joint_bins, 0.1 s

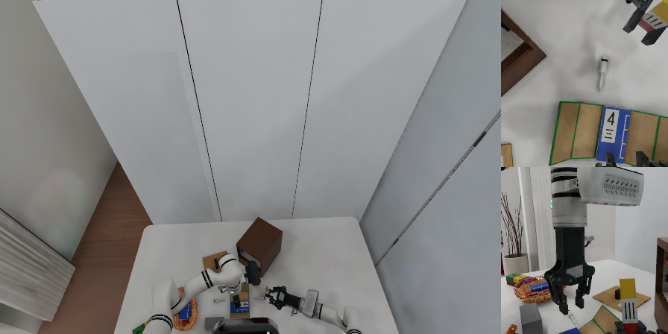R joints 4 110 -93 -45 -62 -76 51, 307 -93 117, 41 89 -20, 91 -42 1, 15. L joints -65 -112 123 70 125 93 -164, 294 47 92, -4 0 -100, -98 -19 4, 27. Camera -48 -35 1271, 69 -1 -72, -4 -100 -3

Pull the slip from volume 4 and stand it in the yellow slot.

124 138 121 116 121 141 133 0 127 137 111 124 119 141 105 88
